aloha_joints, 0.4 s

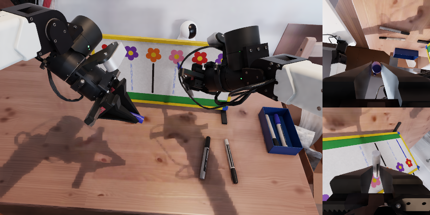R joints 22 101 76 -18 -18 22, 428 -66 192, 53 57 -63, -29 82 49, 12. L joints -23 101 91 -70 47 65, 288 52 217, -17 -72 -67, 98 -8 -17, 15. Camera 2 -11 586, 65 1 -76, 5 -100 3
[-0.398, 1.769, 1.597, -1.217, 0.819, 1.131, 0.17, 0.386, 1.762, 1.323, -0.308, -0.306, 0.385, 0.14]

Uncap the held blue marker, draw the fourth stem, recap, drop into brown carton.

[-0.418, 1.765, 1.574, -1.176, 0.814, 1.098, 0.00, 0.351, 1.618, 1.109, -0.243, -0.475, 0.156, 0.00]
